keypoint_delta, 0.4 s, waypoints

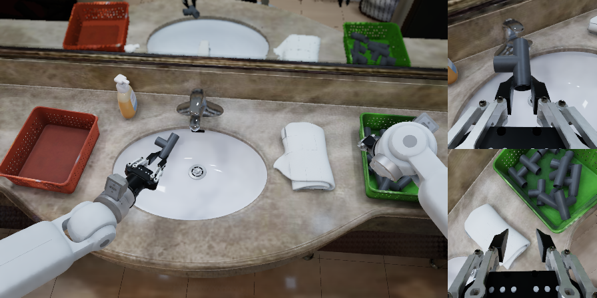R 370 821 529, 14 85 50, 64 31 -71, 46. L -165 872 562, 40 36 84, 86 16 -48, 23. Camera 1001, 0 83 56, 100 0 0

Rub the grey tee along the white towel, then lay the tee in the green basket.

R413481467464491506473505508 L615484475497506494541513476
